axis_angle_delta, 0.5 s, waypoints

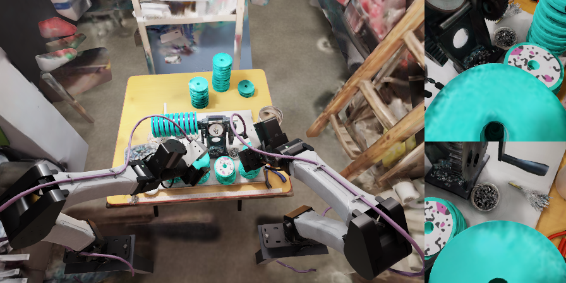R 249 -203 122, 46 21 -86, 40 -92 -1, 79. L 238 -23 111, 44 -62 -65, -81 -58 0, 77. Camera -129 -49 878, 50 -3 -87, -7 -100 -1

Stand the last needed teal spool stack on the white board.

right position: -0.3 -0.2 -0.3; rotation: -0.60 0.80 -0.01 1.1; gripper: 9.0
left position: -0.1 0.2 -0.4; rotation: 0.81 0.58 0.00 1.0; gripper: 9.0
